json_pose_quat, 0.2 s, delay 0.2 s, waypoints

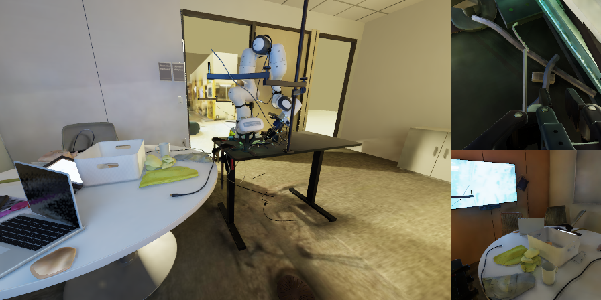R -125 149 163, 61 -18 -77, -30 -95 -1, 20. Camera 519 1218 445, -28 -91 -30, -96 29 0
{"arm": {"position": [-0.125, 0.149, 0.163], "rotation": [0.048, 0.931, -0.143, 0.333], "gripper": 0.020}}

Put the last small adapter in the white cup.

{"arm": {"position": [-0.130, 0.152, 0.160], "rotation": [0.050, 0.932, -0.145, 0.328], "gripper": 0.019}}
